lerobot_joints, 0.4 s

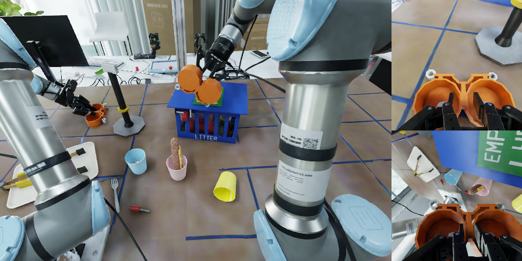R joints 91 -69 75 -51 -55 -8, 458 -71 307, -60 57 -56, -30 -81 -50, 23. L joints -57 -131 -84 -74 52 118, 691 466 43, 13 -65 -74, -98 -20 0, 32. Camera -144 -25 651, 73 -3 -68, -6 -100 -2
{"right_j1.pos": 91.4, "right_j2.pos": -69.0, "right_j3.pos": 74.6, "right_j4.pos": -51.2, "right_j5.pos": -54.7, "right_j6.pos": -8.2, "right_grip.pos": 27, "left_j1.pos": -57.2, "left_j2.pos": -131.3, "left_j3.pos": -84.1, "left_j4.pos": -73.6, "left_j5.pos": 51.5, "left_j6.pos": 117.9, "left_grip.pos": 39}

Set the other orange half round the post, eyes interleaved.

{"right_j1.pos": 91.4, "right_j2.pos": -69.0, "right_j3.pos": 74.6, "right_j4.pos": -51.2, "right_j5.pos": -54.7, "right_j6.pos": -8.2, "right_grip.pos": 0, "left_j1.pos": -57.3, "left_j2.pos": -131.8, "left_j3.pos": -84.3, "left_j4.pos": -72.8, "left_j5.pos": 51.4, "left_j6.pos": 117.7, "left_grip.pos": 38}
